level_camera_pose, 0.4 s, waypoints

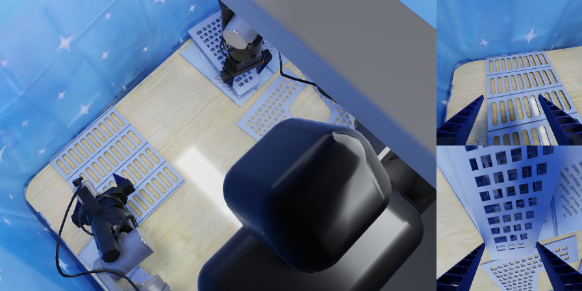R 81 1107 523, 0 100 0, 89 0 46, 92. L -322 1046 177, -45 59 67, 82 -2 57, 102. Camera 1156, 0 96 27, 100 0 0
R520777381500600500589500546092 L419761294455559567582498557102

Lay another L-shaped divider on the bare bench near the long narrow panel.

R525776353500600500565500576072 L419761294455559567582498557103
